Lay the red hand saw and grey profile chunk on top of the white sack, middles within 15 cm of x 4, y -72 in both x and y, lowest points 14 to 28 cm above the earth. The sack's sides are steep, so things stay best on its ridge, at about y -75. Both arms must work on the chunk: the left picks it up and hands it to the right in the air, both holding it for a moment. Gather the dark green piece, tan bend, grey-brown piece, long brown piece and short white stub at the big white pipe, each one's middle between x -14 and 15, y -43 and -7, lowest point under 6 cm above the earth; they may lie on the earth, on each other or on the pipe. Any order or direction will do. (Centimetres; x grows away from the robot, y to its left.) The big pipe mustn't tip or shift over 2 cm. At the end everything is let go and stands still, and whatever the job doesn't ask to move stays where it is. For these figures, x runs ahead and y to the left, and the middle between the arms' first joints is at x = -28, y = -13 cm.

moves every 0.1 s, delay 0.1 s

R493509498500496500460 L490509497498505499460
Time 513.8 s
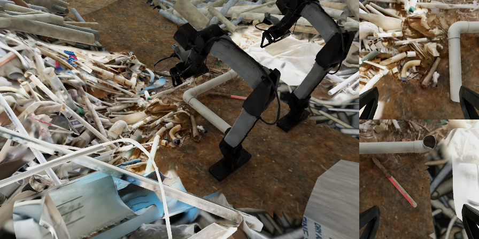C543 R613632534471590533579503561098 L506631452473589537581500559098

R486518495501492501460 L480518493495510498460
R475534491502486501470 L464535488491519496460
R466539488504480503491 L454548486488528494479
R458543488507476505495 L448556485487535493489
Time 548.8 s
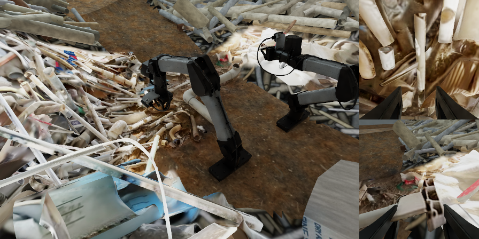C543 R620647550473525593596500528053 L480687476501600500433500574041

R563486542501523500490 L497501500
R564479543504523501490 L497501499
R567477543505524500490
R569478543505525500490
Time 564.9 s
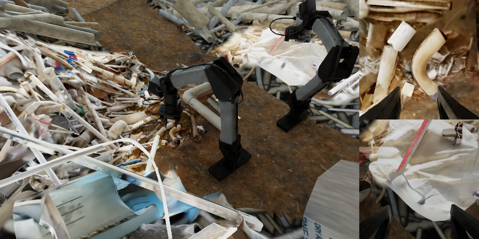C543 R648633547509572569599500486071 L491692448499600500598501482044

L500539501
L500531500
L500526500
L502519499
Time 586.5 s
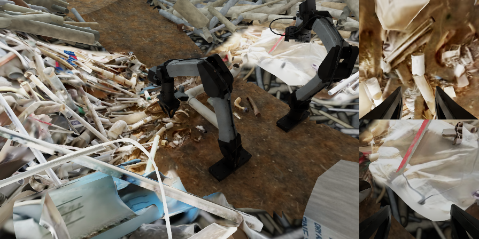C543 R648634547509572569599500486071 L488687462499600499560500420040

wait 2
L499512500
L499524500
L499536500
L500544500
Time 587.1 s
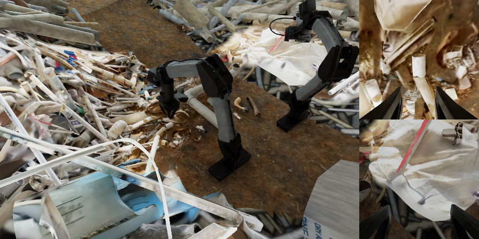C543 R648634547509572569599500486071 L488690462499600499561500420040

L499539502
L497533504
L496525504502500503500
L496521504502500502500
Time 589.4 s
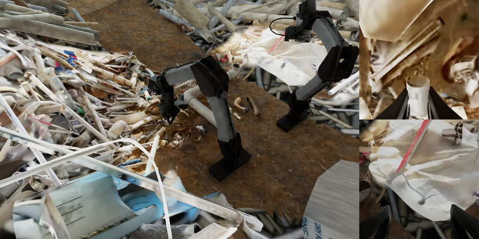C543 R648634547509572569599500486071 L487693465498600501561501421024

L512460498
L512478496498500498490
L510487496
L507487499
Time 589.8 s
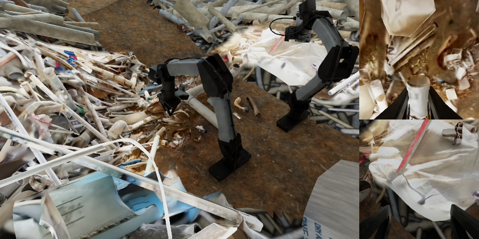C543 R648634547509572569599500486071 L489686465499600500561500421024

L505488501
L505488501
L503488501
L501491501
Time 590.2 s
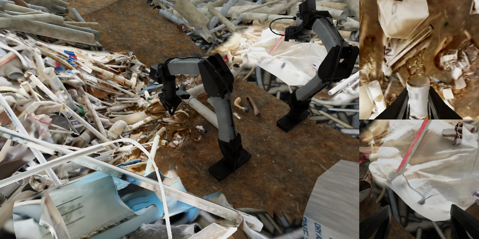C543 R648634547509572569599500486071 L490685464500600499560499420024

L499495501
L498498502
L498500502
hold
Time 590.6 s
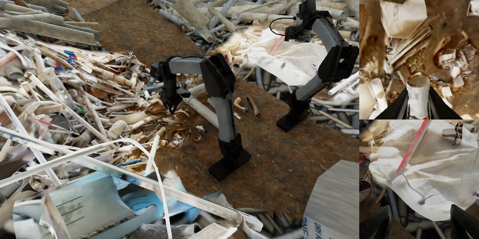C543 R648634547509572569599500486071 L490683464499600500561500421024

hold
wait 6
L511500508
L521500515
L540498527
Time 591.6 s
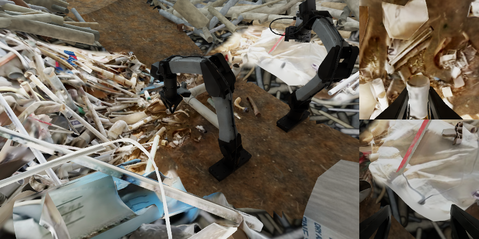C543 R648634547509572569599500486071 L491683466499600500560501420024

L552496533
L563494537499497500490
L567493537499495500490
L568492537499493500490
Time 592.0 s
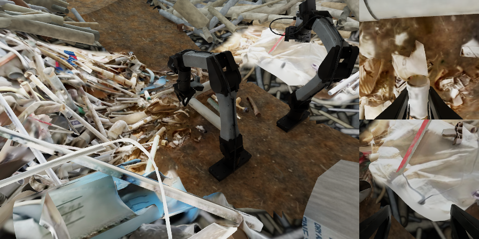C543 R648634547509572569599500486071 L512682481499600500556500417024

L565492539500493500490
L564496541499492500490
L564504540497492499490
L565510539495492499490
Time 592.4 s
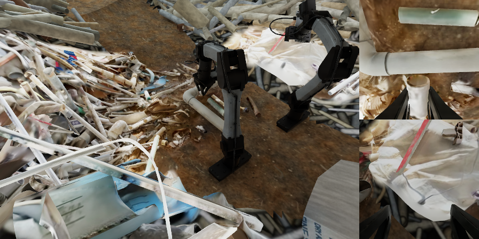C543 R648634547509572569599500486071 L532678495498600504555504417024

L564511538495492499490
L564510538496493499490
L563511537496493500490
L556522531495493500490
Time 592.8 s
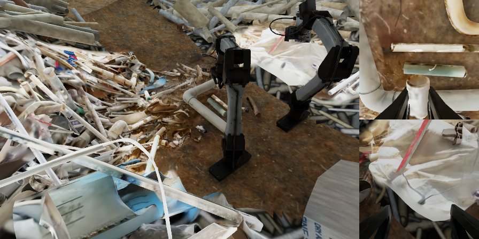C543 R648634547509572569599500486071 L559679513499600504556504418024

L548533526495494500490
L529550512494494501490
L514559505494495501490
L502555501496496501490
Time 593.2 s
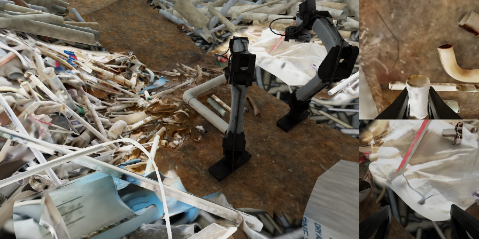C543 R648634547509572569599500486071 L573688519500600502558502418024

L498551504499497500490
L497542505
L497535506
L497526505
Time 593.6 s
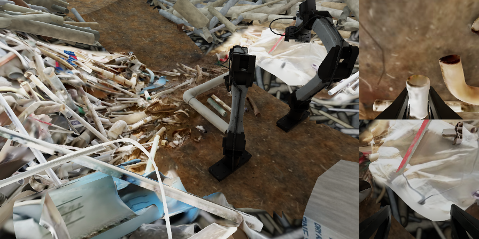C543 R648634547509572569599500486071 L574700519499600500559500419024

L496520503
L496516500
L496515499
L496515497498498501522
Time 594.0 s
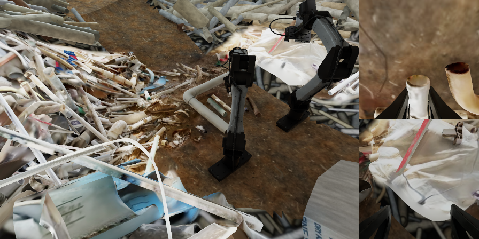C543 R648634547509572569599500486071 L574702521500600502559502419024

L495515497497498501522
L496514497497499501519
L496509498
L496503499
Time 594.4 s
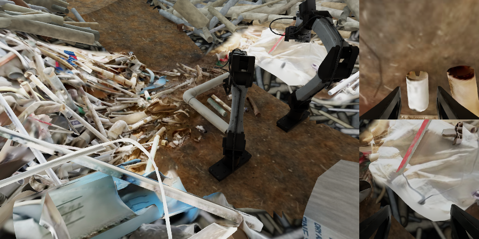C543 R648634547509572569599500486071 L574705520499600500560500420044

L497499500
L498498501
L499497501
L500497501
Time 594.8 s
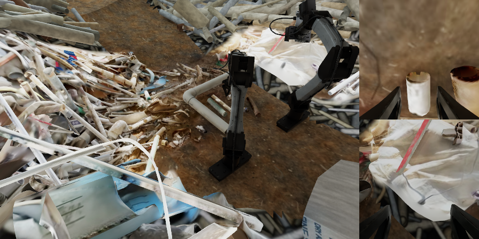C543 R648634547509572569599500486071 L573706520499600499560500420044

L500497501
L500497500
L500497500
L500497501
L500497501
L500497500
L500497500
L501497500
L500498500
L500497500
L500485500
L500473500
L500451499
L500435497
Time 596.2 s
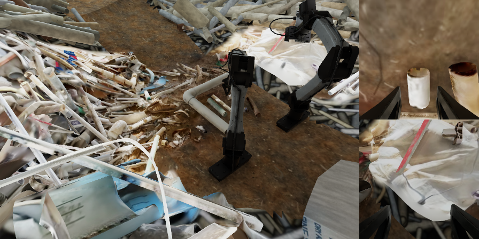C543 R648634547509572569599500486071 L573703520499600499560500420044

L498426479503500496500
L496423462504500493500
L494425445505500489500
L494430444508500486500
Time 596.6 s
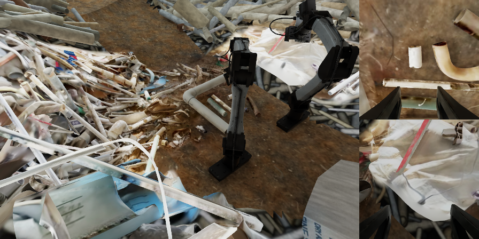C543 R648634547509572569599500486071 L572682514501600503561502421044

L496443448509501486500
L500453455508501486500
L503466469507502488500
L505476476505502490500
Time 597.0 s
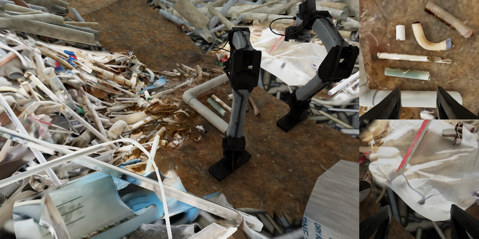C543 R648634547509572569599500486071 L568660496513598514562503422044

L505489486502502493500
L505497492500502495500
L505501497500501496500
L504502498500501497500
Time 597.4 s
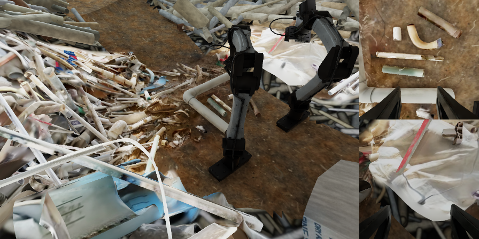C543 R648634547509572569599500486071 L569656493517597515561502421044

L503502499500501497500
L503500500501501497500
L503499500
L502499501
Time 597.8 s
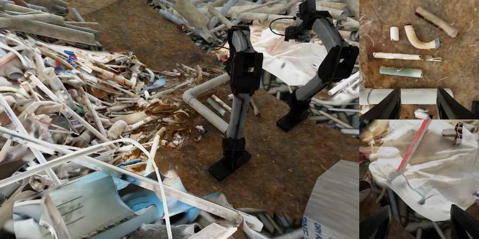C543 R648634547509572569599500486071 L569657492518597514561500421044

L501498502
L501498502
hold
hold
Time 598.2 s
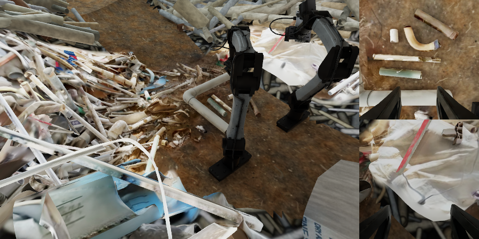C543 R648634547509572569599500486071 L569657492520597515561500420044

hold
hold
hold
hold
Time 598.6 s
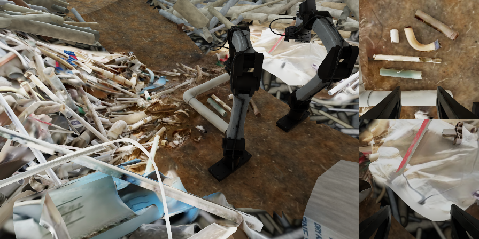C543 R648634547509572569599500486071 L569657492520597515561500420044

hold
hold
hold
hold
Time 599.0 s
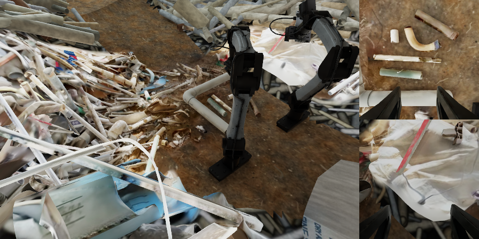C543 R648634547509572569599500486071 L569657492520597515561500420044

hold
hold
hold
hold
